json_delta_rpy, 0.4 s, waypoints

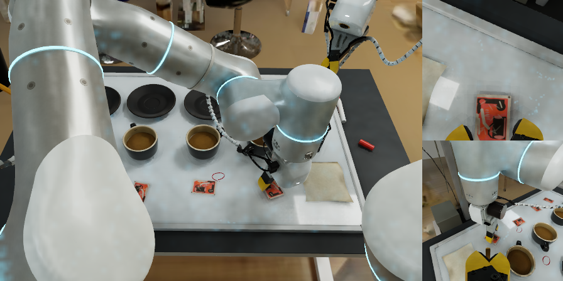R 714 -255 278, -63 42 -65, 58 82 -3, 4. L 577 -144 30, 0 0 -100, -32 95 0, 44. Camera 68 42 831, 64 -3 -77, -3 -100 1

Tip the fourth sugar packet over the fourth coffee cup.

{"right": {"grip": 0.00}, "left": {"position": {"x": 2.2, "y": 1.3, "z": -6.6}, "rotation": {"roll": 0.4, "pitch": 0.2, "yaw": 0.3}, "grip": 0.30}}
